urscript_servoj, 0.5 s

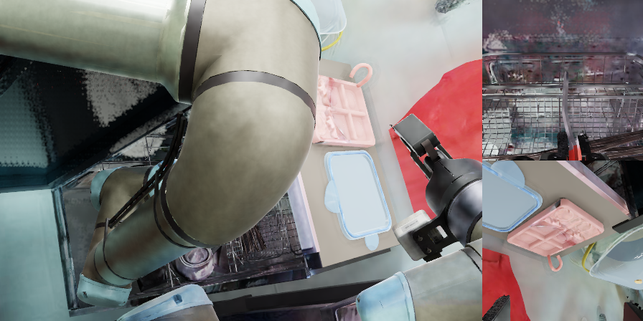R joints 63 -144 134 -135 -69 -13, 375 -236 940, 83 -1 -55, 3 100 2, 88. L joints 20 -35 112 -231 -68 -190, 454 -272 523, 63 -65 -42, -72 -69 0, 10. Camera -143 136 1222, 64 -35 -68, 36 -65 67
servoj([1.1049, -2.5051, 2.3436, -2.3566, -1.2090, -0.2222]) # right
rq_move(0) # right
servoj([0.3419, -0.6049, 1.9622, -4.0280, -1.1847, -3.3206]) # left
rq_move(227) # left

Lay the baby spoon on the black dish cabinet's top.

servoj([0.3265, -0.6802, 2.0343, -4.0228, -1.1709, -3.3270]) # left
rq_move(255) # left
